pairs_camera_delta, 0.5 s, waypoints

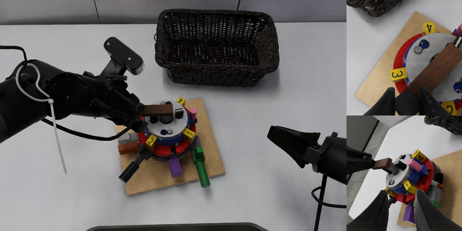R 175 30 550, -78 -38 50, 53 2 84, 24. L -72 -21 607, 39 5 92, 72 60 -34, 18. Camera 698, 1 -50 -87

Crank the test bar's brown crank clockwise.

R: position x=+0 y=+0 z=+0 rotation rx=+0.1 ry=+0.0 rz=+0.0 grip=+1 | L: position x=+3 y=-1 z=+2 rotation rx=-0.4 ry=+0.1 rz=-0.6 grip=-18
